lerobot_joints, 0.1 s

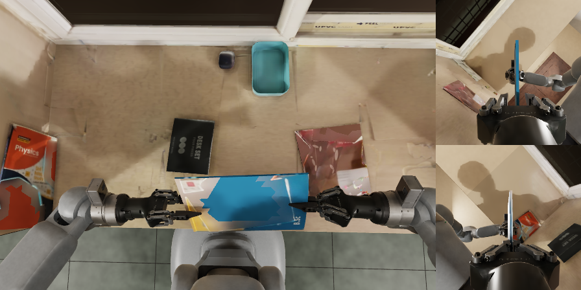R joints -95 20 23 108 73 -13 -69, 243 -142 268, 4 100 0, 74 -3 -68, 5. L joints 95 -31 -18 -108 -68 11 65, 228 74 241, 5 -100 8, -74 2 67, 35. Camera 293 4 905, 12 4 -99, 2 -100 -4
{"right_j1.pos": -94.8, "right_j2.pos": 19.8, "right_j3.pos": 22.9, "right_j4.pos": 108.1, "right_j5.pos": 73.1, "right_j6.pos": -12.7, "right_j7.pos": -69.4, "right_grip.pos": 5, "left_j1.pos": 95.1, "left_j2.pos": -31.5, "left_j3.pos": -17.9, "left_j4.pos": -108.4, "left_j5.pos": -67.5, "left_j6.pos": 11.5, "left_j7.pos": 65.5, "left_grip.pos": 34}

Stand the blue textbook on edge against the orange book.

{"right_j1.pos": -94.6, "right_j2.pos": 19.8, "right_j3.pos": 23.0, "right_j4.pos": 108.1, "right_j5.pos": 73.4, "right_j6.pos": -12.7, "right_j7.pos": -69.5, "right_grip.pos": 0, "left_j1.pos": 95.0, "left_j2.pos": -31.4, "left_j3.pos": -17.8, "left_j4.pos": -108.4, "left_j5.pos": -67.6, "left_j6.pos": 11.4, "left_j7.pos": 65.4, "left_grip.pos": 33}
